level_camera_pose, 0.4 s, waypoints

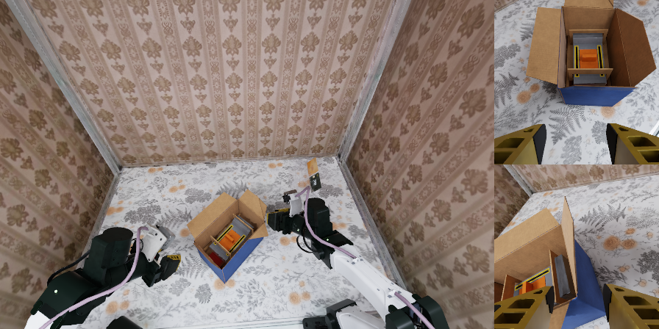R 86 708 412, -66 44 61, 75 44 49, 40. L -219 635 253, 49 66 56, 75 0 -66, 49. Camera 896, -1 74 67, 100 1 0
R522677353434544561575544549040 L445659313549566556575500434049

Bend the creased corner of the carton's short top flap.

R521674355433539563574543552040 L445659313549566556575500434050
